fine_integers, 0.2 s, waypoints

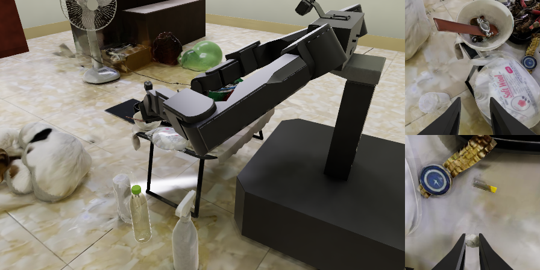R 461 79 45, 11 2 -99, 15 -99 0, 14. L 517 290 127, 53 -36 -77, -56 -83 0, 32. Camera -177 1059 675, 45 -73 -52, -85 -53 0
46107,7936,4512,-31186,-2299,-1688,1419,51688,29037,12703,26548,-8158,9608,3239

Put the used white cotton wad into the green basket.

46219,7686,6942,-31199,-2312,-1690,1357,51680,29036,12697,26577,-8148,9595,3328
